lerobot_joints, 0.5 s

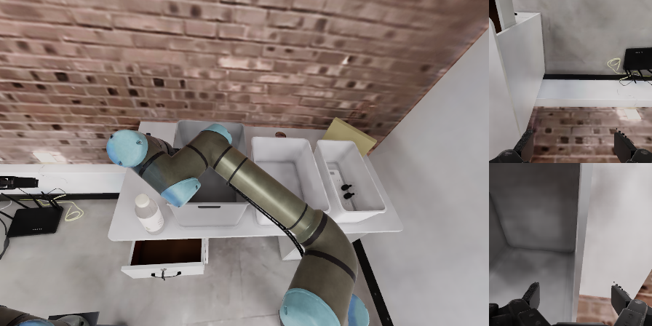R joints 142 -60 48 -97 -122 46, 478 119 238, 58 -11 -81, 1 99 -13, 81. L joints 73 -127 112 -104 -82 -16, 377 533 228, 49 0 -87, -1 100 -1, 88. Camera 0 -4 850, 58 -16 -80, -9 -99 13
{"right_j1.pos": 141.9, "right_j2.pos": -59.9, "right_j3.pos": 48.0, "right_j4.pos": -96.5, "right_j5.pos": -122.2, "right_j6.pos": 45.8, "right_grip.pos": 93, "left_j1.pos": 72.6, "left_j2.pos": -126.6, "left_j3.pos": 112.1, "left_j4.pos": -104.4, "left_j5.pos": -82.2, "left_j6.pos": -15.5, "left_grip.pos": 100}

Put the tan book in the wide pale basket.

{"right_j1.pos": 141.8, "right_j2.pos": -58.4, "right_j3.pos": 40.8, "right_j4.pos": -90.9, "right_j5.pos": -122.2, "right_j6.pos": 45.8, "right_grip.pos": 99, "left_j1.pos": 72.6, "left_j2.pos": -126.6, "left_j3.pos": 112.1, "left_j4.pos": -104.4, "left_j5.pos": -82.2, "left_j6.pos": -15.5, "left_grip.pos": 100}
